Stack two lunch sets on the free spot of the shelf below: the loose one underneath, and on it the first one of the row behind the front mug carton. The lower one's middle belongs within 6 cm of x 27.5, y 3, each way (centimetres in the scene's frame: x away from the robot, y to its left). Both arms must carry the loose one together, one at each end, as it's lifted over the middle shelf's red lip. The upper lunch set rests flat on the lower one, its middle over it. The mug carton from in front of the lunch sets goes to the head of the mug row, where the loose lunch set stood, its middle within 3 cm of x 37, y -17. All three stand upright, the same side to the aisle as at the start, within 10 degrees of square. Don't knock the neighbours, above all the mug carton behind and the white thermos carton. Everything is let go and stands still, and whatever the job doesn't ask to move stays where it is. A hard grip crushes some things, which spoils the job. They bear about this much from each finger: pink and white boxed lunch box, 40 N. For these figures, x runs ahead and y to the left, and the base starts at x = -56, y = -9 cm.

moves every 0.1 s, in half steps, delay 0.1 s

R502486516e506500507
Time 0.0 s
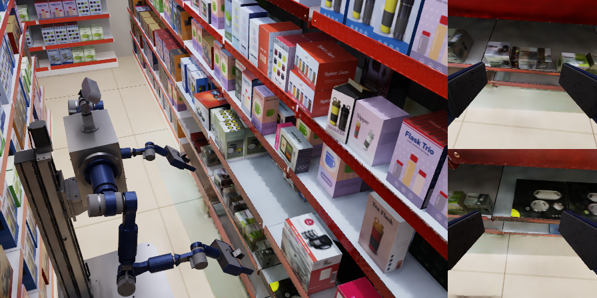C534 R529857541567568529541499409087e413805486 L453854721568566532543499410087e333806671 E500537

R508452558503494499500e519500526 L499504497
R514398604503490493500e536498548 L499504497
R516348633506488487500e551494568 L499504497
R514302639505490483500e562486583 L499504497
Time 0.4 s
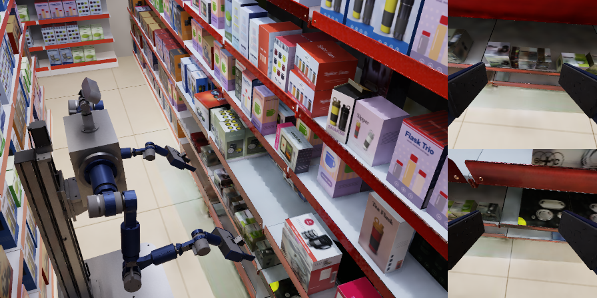C534 R531842555568565533544499410086e418805494 L454854721568566532543499410086e333806671 E500537

R504268626507496479500e569476593
R490250603510502476500e570466596
R475250572515508476500e565458591
R465268541518512477500e557454584
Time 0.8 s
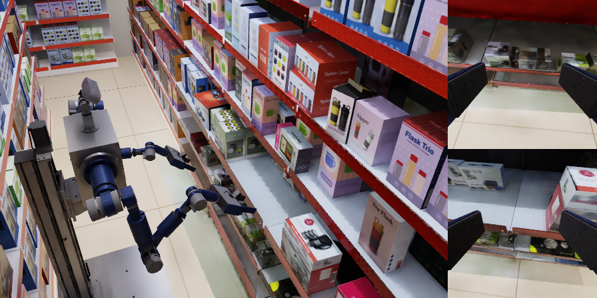C534 R531794579577552537545497411086e431800512 L454854721568566532543499410086e333806671 E500537

R459304519520512480500e549454569
R462356507517510486500e534462552
R475418502510506491500e520476530
R488470502e508490512
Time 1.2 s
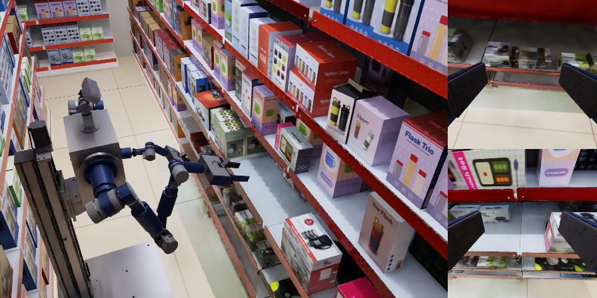C534 R523756582586536536537504407086e440792525 L454854721568566532543499410086e333806671 E500537

R497496503
hold
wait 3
L516490487e509500500
L557460455495504496500e539500500
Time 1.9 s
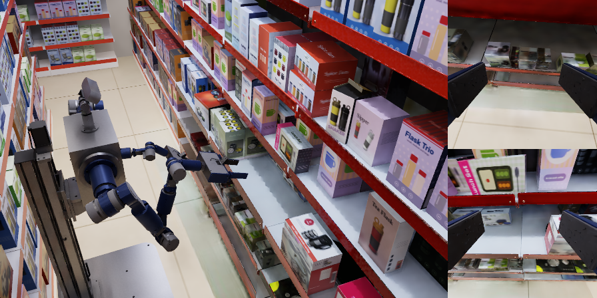C534 R522754582587535536537504407086e441791526 L454854720568567532543500410086e335806671 E500537

L609416414493510491500e576498496
L648368377496514485500e610490493
L661320352497516481500e632478492
L653278340501518478500e648460491
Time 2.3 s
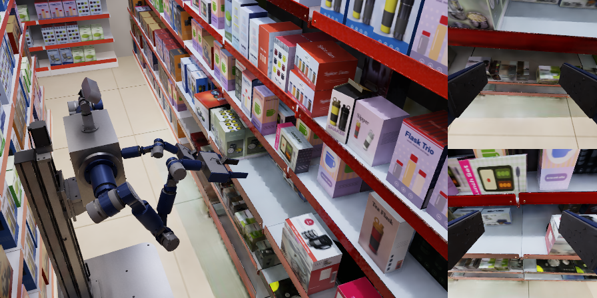C534 R522754583587535536537504407086e441791526 L477834700574563524536494407086e351804670 E500537

L628250338506516476500e650444487
L593242342509514474500e642430484
L556254356512512473500e624424482
L523286381513508475500e600426480
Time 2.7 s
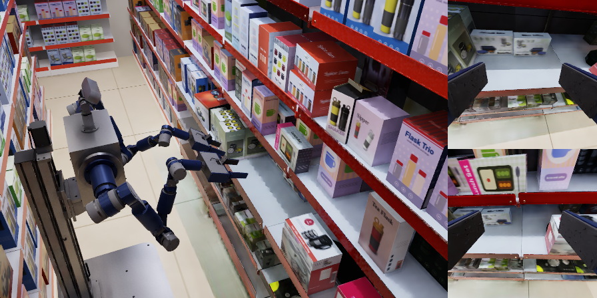C534 R522754583587535536537504407086e441791526 L500784666586548517524492403086e380793667 E500537

L504336410511504479500e573438484
L497400446506502485500e542460490
L497462481e515484496
L499494497
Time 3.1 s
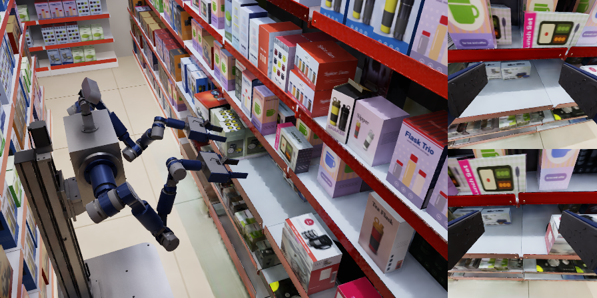C534 R522754583587535536537504407086e441791526 L502754650592535517519495402086e394782664 E500537

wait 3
B505499501
B509498501
B514497501
B517496500
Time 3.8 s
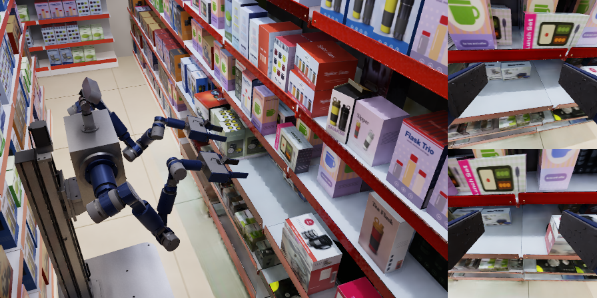C534 R523754583587535536537504407086e442791527 L503754650592535517520495402086e395782664 E500537

B519496500
B519496500
B519496500
B519495500
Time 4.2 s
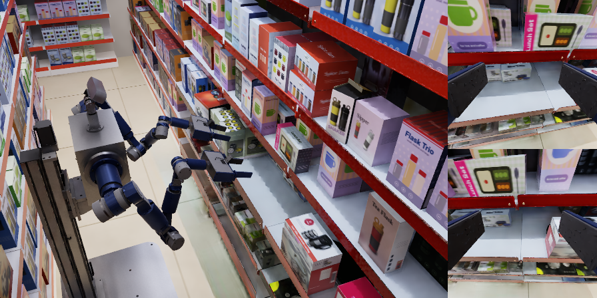C534 R527754584587535536537504407086e446791528 L507754651592535517520495402086e399782666 E500537

B518495500
B518495500
B518495500
B518495500
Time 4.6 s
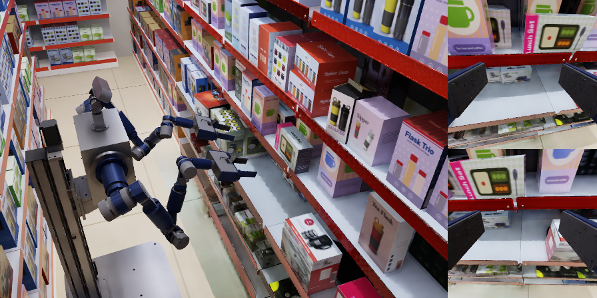C534 R532754585587535536537504407086e450791529 L511754652592535517520495402086e403782667 E500537

B519495500
B519496500
B519496500
B519496500
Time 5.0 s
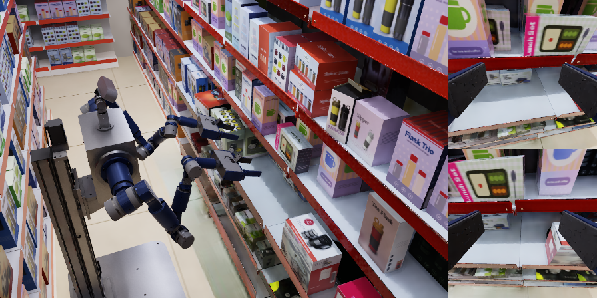C534 R537754586587535536537504407086e456791530 L517754653592535517520495402086e409782668 E500537

B518495500
B518495500
B518495500
B518495500
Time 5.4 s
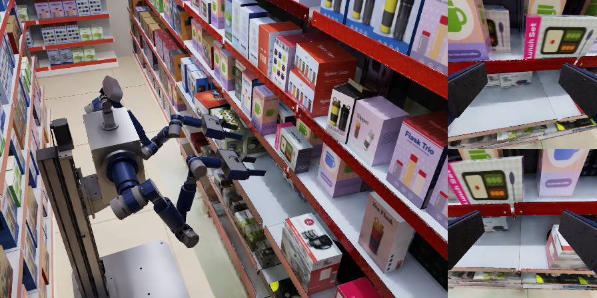C534 R542754587587535536537504407086e460791531 L521754654592535517520495402086e413782669 E500537

B519496500
B519496500
B519496500
B518495500
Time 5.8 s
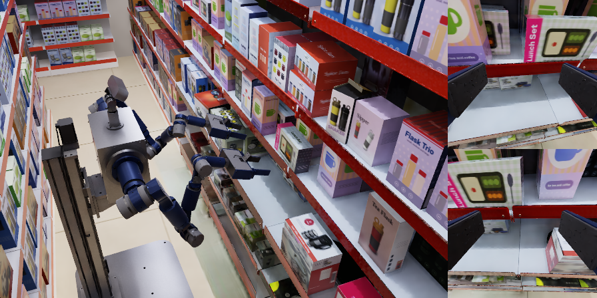C534 R546754588587535536537504407086e465791532 L526754655592535517520495402086e418782670 E500537

B518495500
B518495500
B518495500
B519495500
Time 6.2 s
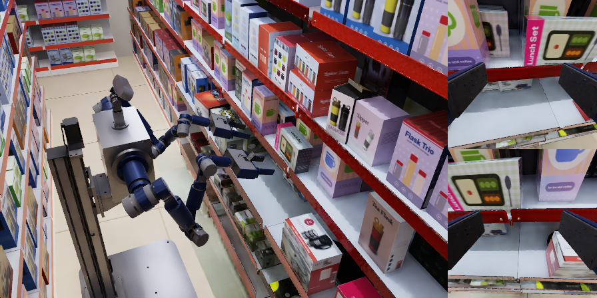C534 R551754589587535536537504407086e470791533 L531754656592535517520495402086e423782671 E500537

B519495500
B519496500
B519496500
B518496500
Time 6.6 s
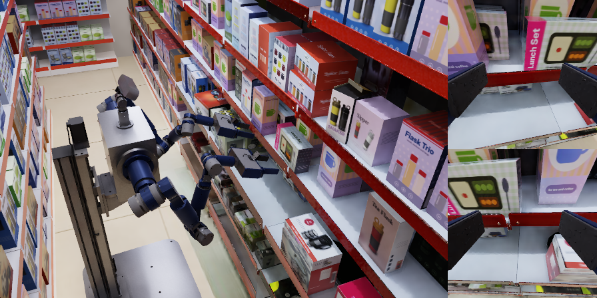C534 R556754590587535536537504407086e474791534 L535754657592535517520495402086e427782672 E500537

B518495500
B518495500
B518495500
B519495500
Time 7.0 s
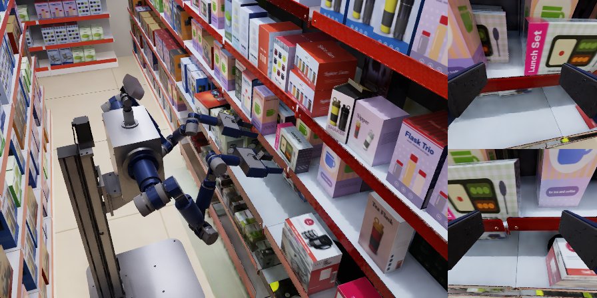C534 R560754591587535536537504407086e479791535 L540754658592535517520495402086e432782673 E500537

B514496500
B509497500
hold
hold
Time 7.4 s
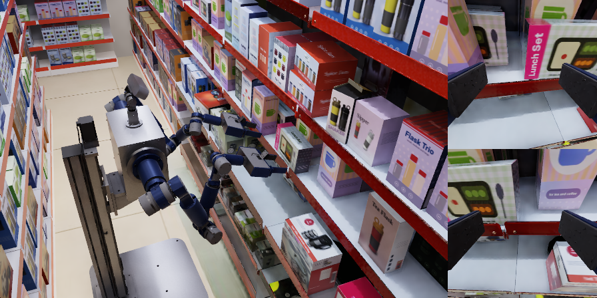C534 R564754592587535536537504407086e483791536 L544754659592535517520495402086e436782674 E500537

hold
hold
R510502502500500500460 L509500504500500500460
R520502504499500502460 L518502508500500500460
R522502505500500500460 L520502509500500500460
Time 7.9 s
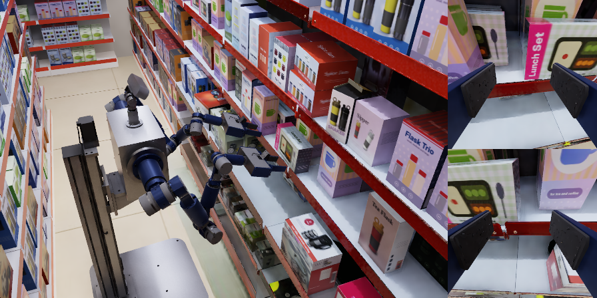C534 R565755593586535536537504407058e483791536 L545754659592535517520495402058e436782674 E500537

R515500505500500500460 L515500505500500500460
R514502504500500500465 L514500504500500500464e500498485
R514500504500500500480 L513502506500500500480e501500483
R514500504 L514502504
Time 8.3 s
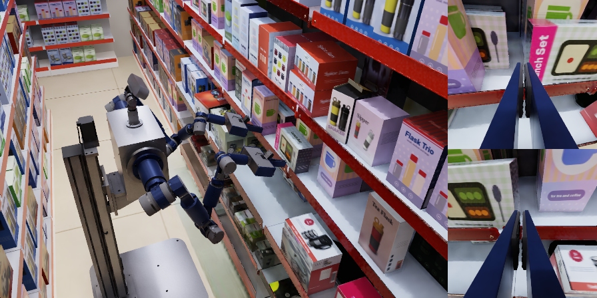C534 R568755594586535536537504407002e484790536 L548754661592535517520496402001e437781673 E500537

R514500504 L514500504
R514500504 L513500506
R512500503 L511500505
R510500502 L509502504
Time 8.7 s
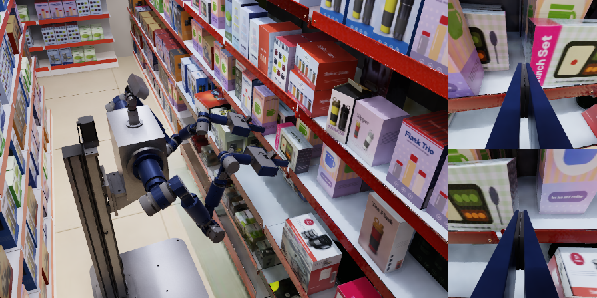C534 R571755594586536536537504407000e486789536 L551755662592535517520496402000e437780673 E500537

R508500501 L507500503
R508500501 L507500503
R508500501 L507500503
R507500503 L507500503
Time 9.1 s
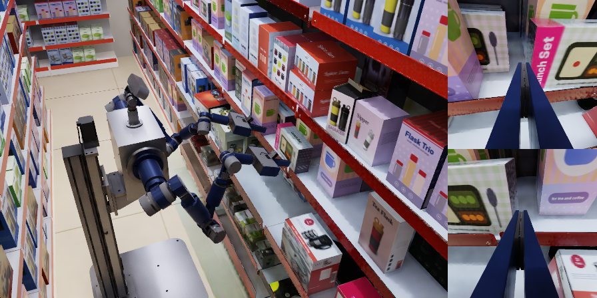C534 R573756595586536536537504407000e487789536 L553755663592535517520496402000e438780673 E500537

R507500503 L507500503
R508500501 L507500503
R508500501 L507502503
R507500503 L507502503
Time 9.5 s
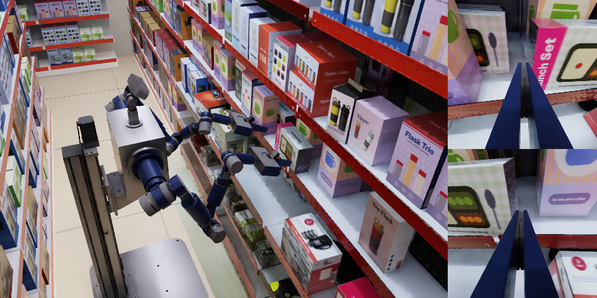C534 R575756595586536536537504407000e487789536 L554755663592535517520496402000e438779673 E500537

R507500503 L507500503
R508500501 L508500501
R506500501 L507500503
hold
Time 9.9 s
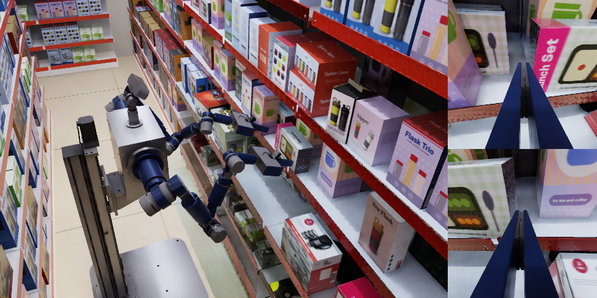C534 R576756596586536536537504407000e488788536 L556755664592535517520496402000e439779674 E500537

hold
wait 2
R512500503 L510500502
R524500506 L522500505
R527500508 L525498507
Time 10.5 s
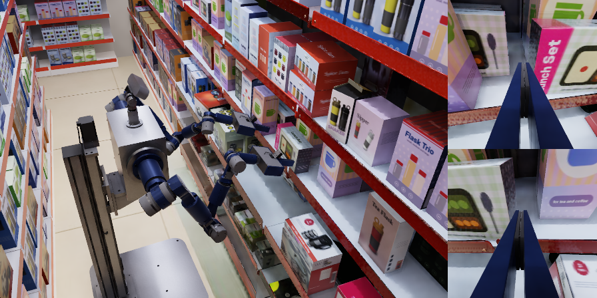C534 R578756596586536536537504407000e488788536 L558756665592535517520496402000e439778674 E500537

R519498506 L517498505
R519498506 L515498505
R525500507 L522500505
R527500508 L525500507
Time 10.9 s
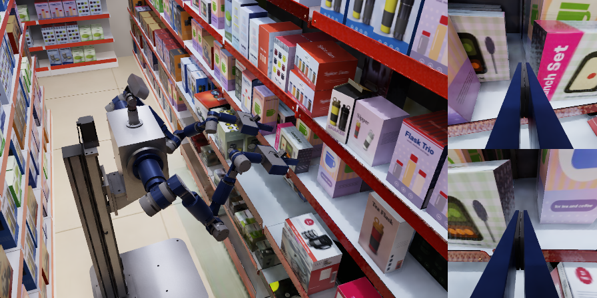C534 R583756598586536536537504407000e491786537 L562756666592535517520496402000e441776675 E500537

R527500508 L525498507
R527498508 L523498508
R524498506 L519498506
R523500508 L520498504
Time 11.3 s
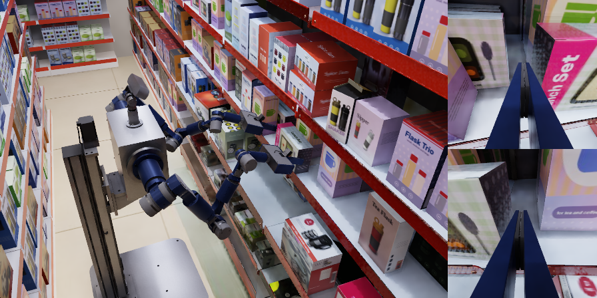C534 R589756599586536536537504407000e493784537 L567756667592535517520496402000e443773675 E500537

R526500511 L524498504
R526500509 L526498505
R519498506 L518498504
R504498515 L511500490
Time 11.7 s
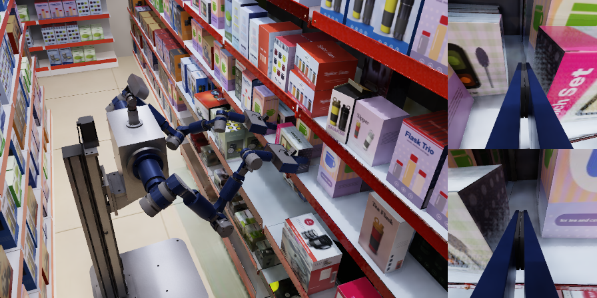C534 R594756601586536536537504407000e495782538 L572756668592535517520496402000e445770675 E500537

R494500524 L508500477
R492500527 L508500473
R492500527 L508498473
R491498526 L506498472
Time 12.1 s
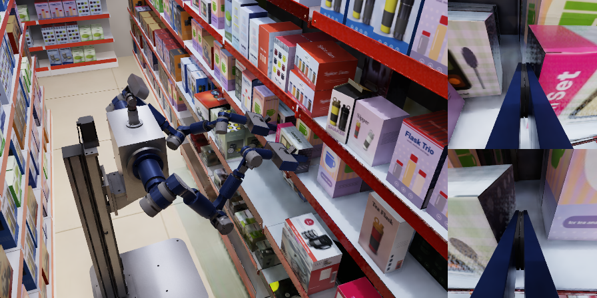C534 R594756604586536536537504407000e495781540 L573756665592535517520495402000e446768673 E500537

R494498515 L503498484
R497488507 L501488492
R495478507 L501478494
R495472507 L499472493
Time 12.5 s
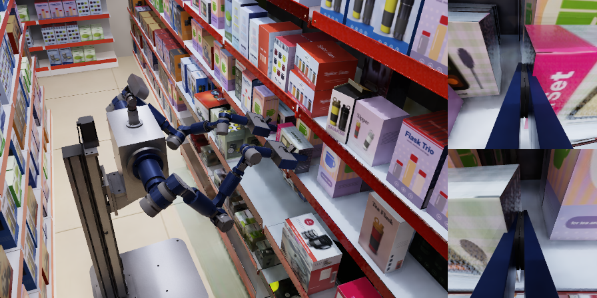C534 R593756606587536534535503406000e495780543 L574755664591536519522497402000e447767671 E500537

R496470505 L499468493
R496470505 L501468494
R496470505 L501470494
R495478507 L501478494
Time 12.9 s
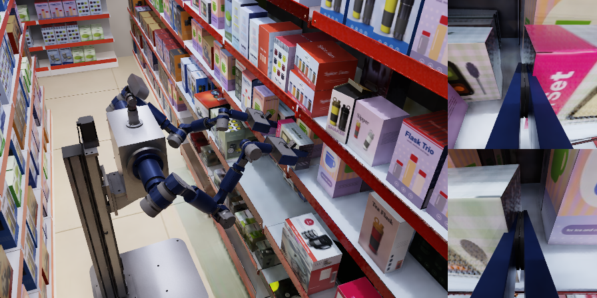C534 R593751606587536534535503406000e496777544 L574750664591536519522497402000e449764671 E500537

R495478507 L499478493
R496472505 L499472493
R496472505 L499472493
R496484505 L501484494
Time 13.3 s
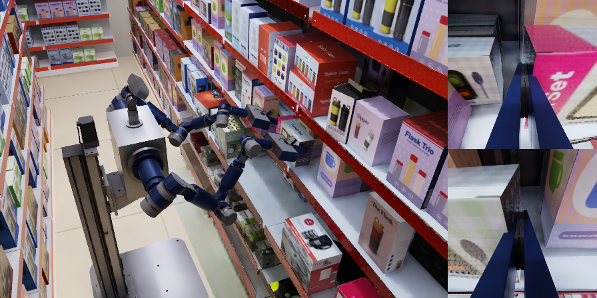C534 R593745606587536534535503406000e498774546 L573745664591536519522497402000e450761670 E500537

R497496507 L501494494
R497500507 L501498494
R498498506 L501498494
R498498506 L501498494
R498498506 L501498494
R498498506 L502498494
R496498505 L502498494
R495498507 L501498494
